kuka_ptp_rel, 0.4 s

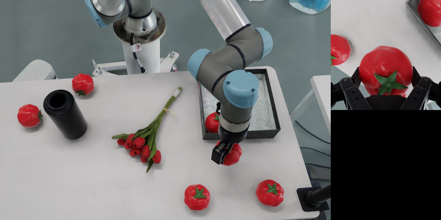R joints 150 -119 -83 -59 89 165, 472 545 135, 9 12 -99, -96 29 -6, 79. Camera 834 496 973, -44 -19 -88, -41 91 1

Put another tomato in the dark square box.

PTP_REL {A1 12.47, A2 6.95, A3 -10.50, A4 7.57, A5 -0.33, A6 13.93}
GRIP(39.1)
